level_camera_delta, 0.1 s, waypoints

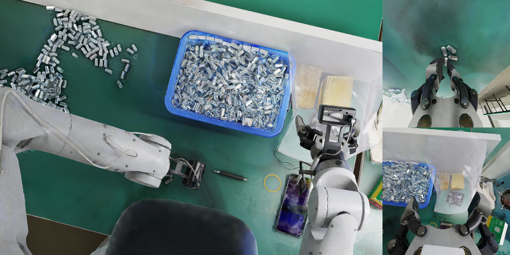R 303 1052 214, 10 54 83, 99 0 -11, 121. L -91 1245 113, 0 100 0, -29 0 -96, 6. Camera 1266, 0 98 18, 100 0 0

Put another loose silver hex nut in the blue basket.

L528425539503484494494
